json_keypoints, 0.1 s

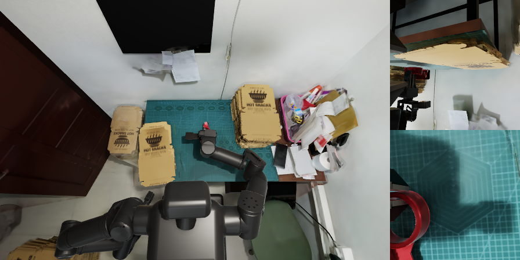R 412 -98 56, 2 0 -100, 100 -9 2, 13. L 100 237 68, 91 -39 -13, 13 -4 99, 40. Camera 65 -36 1237, 36 1 -93, 0 -100 -1
{"right": {"points": [410.1, -98.0, 176.4, 396.1, -96.6, 56.2, 428.6, -99.5, 56.8]}, "left": {"points": [-9.5, 283.7, 83.7, 103.8, 236.2, 97.9, 96.3, 238.4, 38.4]}}

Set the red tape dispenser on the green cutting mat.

{"right": {"points": [415.5, -93.1, 173.9, 408.3, -92.0, 53.7, 428.3, -93.8, 54.2]}, "left": {"points": [-9.5, 283.7, 83.4, 103.8, 236.3, 97.9, 96.4, 238.4, 38.4]}}
